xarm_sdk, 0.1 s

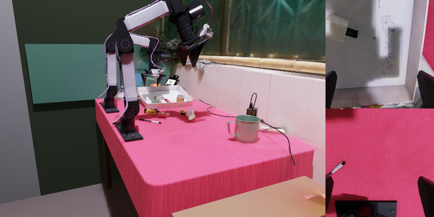R 273 -275 300, 45 0 -89, -1 -100 0, 87. L 267 211 139, -6 -1 -100, -99 9 6, 82. Camera -227 -1187 357, 37 90 -25, 93 -38 0
right.set_servo_cartesian([273.0, -274.8, 299.6, -179.8, -27.0, -0.5])
right.set_gripper_position(850)
left.set_servo_cartesian([266.6, 211.3, 139.5, 176.8, -1.1, -94.8])
left.set_gripper_position(797)

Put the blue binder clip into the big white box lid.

right.set_servo_cartesian([273.0, -274.7, 299.9, -179.8, -27.1, -0.6])
left.set_servo_cartesian([272.5, 223.1, 160.3, 178.4, -1.4, -97.0])
left.set_gripper_position(850)
